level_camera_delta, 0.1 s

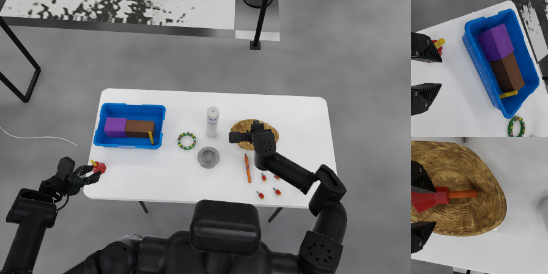R 260 1205 623, 14 86 50, -8 -49 87, 44. L -453 1139 393, 27 77 58, 86 9 -51, 33. Camera 1298, 1 90 44, 100 -1 0

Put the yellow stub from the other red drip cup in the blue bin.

R500500500500500500501 L470508506502497496501
